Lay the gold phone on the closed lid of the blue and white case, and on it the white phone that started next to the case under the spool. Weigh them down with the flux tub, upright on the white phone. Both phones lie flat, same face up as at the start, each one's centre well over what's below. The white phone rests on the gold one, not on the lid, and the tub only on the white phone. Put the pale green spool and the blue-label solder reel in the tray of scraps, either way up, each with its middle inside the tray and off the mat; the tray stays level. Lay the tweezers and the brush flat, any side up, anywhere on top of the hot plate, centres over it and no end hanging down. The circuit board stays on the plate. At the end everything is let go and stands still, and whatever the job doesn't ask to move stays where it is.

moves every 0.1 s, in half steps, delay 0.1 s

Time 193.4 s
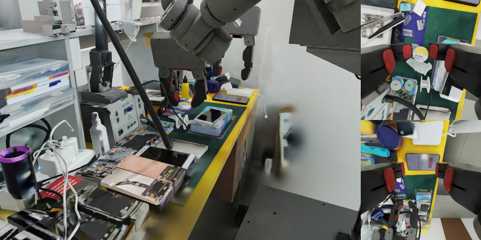C523 R556579565493599486591501459106e604423548 L505592515510593536596500473027e500508409

L500450502
L498486500
hold
hold
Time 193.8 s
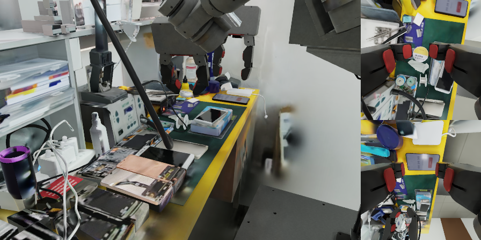C523 R556579565493599486591501459106e604423548 L507582516511592537596500472027e500503411

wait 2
L503500497e502498501
L514500490500502500490e497506497
L526500479500504500490e493516489
L536500469500506500490e490526484
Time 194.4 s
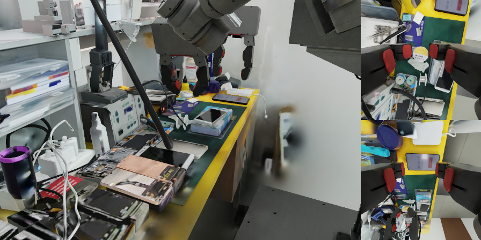C523 R556579565493599486591501459106e604423548 L508582514511593536596500471027e499504410

L545502456500508500490e489534478
L551502449500508500490e488538474
L555506439500508500490e489540472
L554508435500508500490e491540469
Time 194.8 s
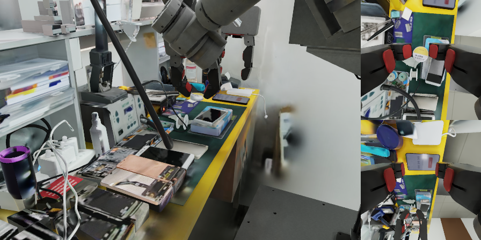C523 R556579565493599486591501459106e604423548 L518582505513592536594500466027e496511405

L552508434498508499490e491536471
L543508440498508499490e494530475
L534506455500506500490e495524479
L520504473e497516486
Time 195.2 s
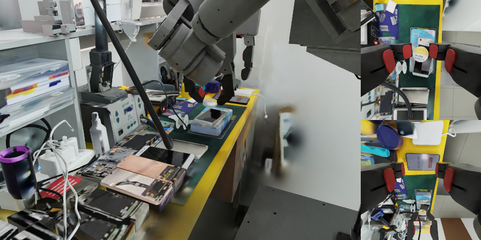C523 R556579565493599486591501459106e604423548 L528583492515593535592500460027e495518400

L508500490e499506494
hold
hold
hold
